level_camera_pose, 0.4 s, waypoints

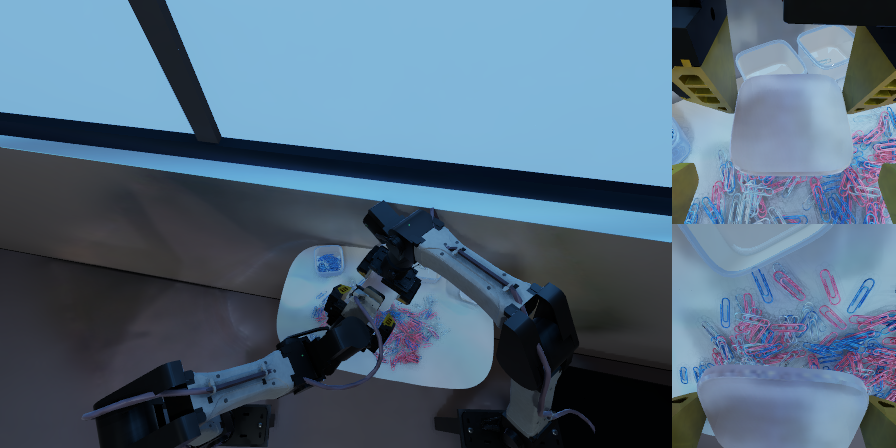R 105 805 263, -15 98 -10, 81 7 -58, 79. L 64 786 211, 50 52 69, 81 1 -59, 92. Camera 898, -1 89 46, 100 1 0
R526701316485598490581507442079 L516696303550552569581501441092

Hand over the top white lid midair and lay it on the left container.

R526701316485598490581506442076 L518698306550550571582501442093
